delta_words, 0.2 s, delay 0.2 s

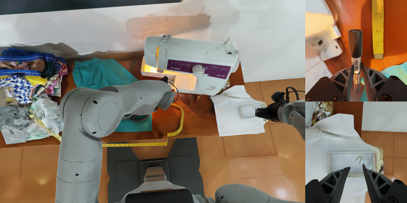R 481 823 165, -4 97 25, 99 0 13, 31. L 27 897 290, 0 91 41, -51 35 -79, 16. Camera 929, 0 97 24, 100 0 0

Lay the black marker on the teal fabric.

R tipaway 0 open 1 L up 11 near 7 tipaway 0 close 16
